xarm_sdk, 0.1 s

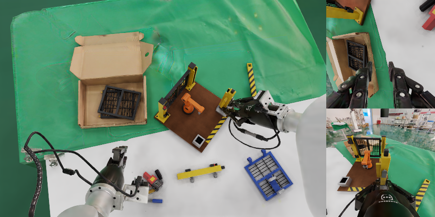R 448 -89 42, 51 49 -71, 69 -72 0, 20. L 316 285 124, 56 -14 -82, -79 21 -57, 29. Camera 148 184 988, 33 -5 -94, -15 -99 0
right.set_servo_cartesian([448.4, -88.7, 41.7, -179.7, -44.8, 43.4])
right.set_gripper_position(144)
left.set_servo_cartesian([316.1, 284.9, 123.6, -144.9, 0.2, -104.8])
left.set_gripper_position(208)

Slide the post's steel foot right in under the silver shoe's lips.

right.set_servo_cartesian([446.2, -92.0, 41.7, -179.8, -44.9, 43.4])
right.set_gripper_position(0)
left.set_servo_cartesian([316.3, 285.0, 123.6, -144.9, 0.2, -104.8])
left.set_gripper_position(211)
